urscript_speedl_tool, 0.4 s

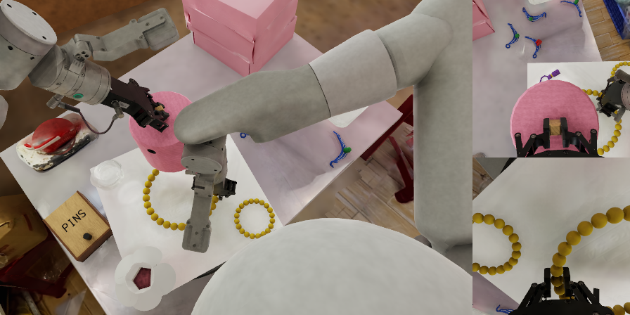R -45 665 217, 0 100 0, -99 0 12, 16. L -141 492 318, 44 87 24, 48 0 -87, 14. Camera 897, 0 91 42, 100 0 0

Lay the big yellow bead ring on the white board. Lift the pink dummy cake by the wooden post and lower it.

speedl(in_tool([-0.001, 0.002, 0.025, 0.00, 0.00, 0.00]), a=5) # right
rq_move(255) # right
speedl(in_tool([0.000, 0.001, 0.001, 0.00, 0.00, 0.00]), a=5) # left
rq_move(255) # left
